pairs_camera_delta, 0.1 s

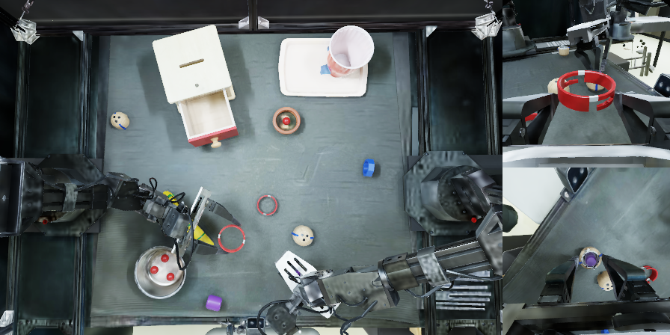R 101 258 781, -18 26 95, -70 -72 6, 46. L -45 154 737, 90 42 9, -42 91 -7, 56. Camera 849, -1 -8 -100

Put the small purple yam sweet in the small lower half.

R: position x=+2 y=-3 z=+3 rotation rx=+0.2 ry=+0.3 rz=+0.5 grip=-1 | L: position x=+0 y=+0 z=+0 grip=-40
